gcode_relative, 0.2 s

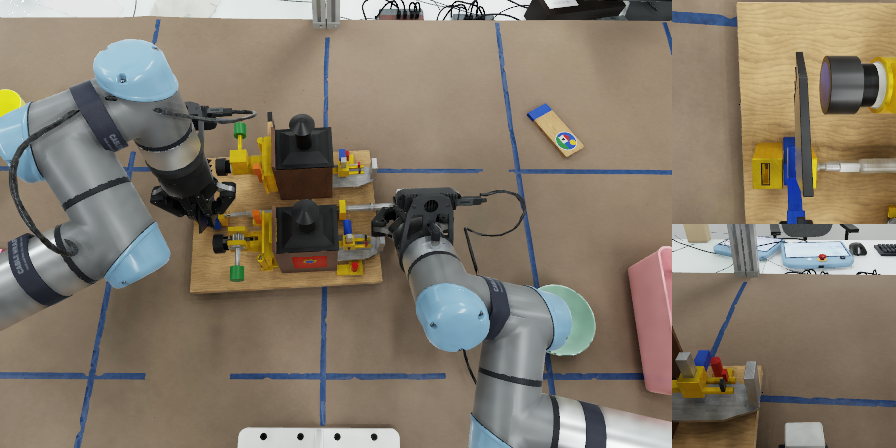R 486 -144 91, 76 5 -64, 5 -100 -1, 24. L 450 195 107, -20 -2 -98, 6 -100 0, 13. Camera 187 -18 796, 35 -1 -94, 0 -100 1

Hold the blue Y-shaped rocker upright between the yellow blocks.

T1 G91 G1 X0.1 Y4.3 Z0.1 A0.0 B0.4 C0.0 S0.1
T2 G91 G1 X0.2 Y0.1 Z-0.3 A0.0 B0.0 C0.0 S0.0
